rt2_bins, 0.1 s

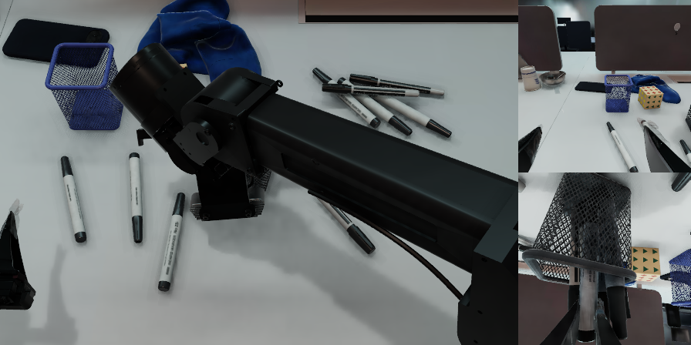R 405 40 127, 69 -5 -73, -3 99 -10, 15. L 247 291 159, 100 -3 -1, -3 -100 1, 88. Camera -24 -16 687, 53 3 -85, 1 -100 -2

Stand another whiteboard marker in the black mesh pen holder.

0 128 128 128 128 128 128 255 128 128 128 128 128 128 0
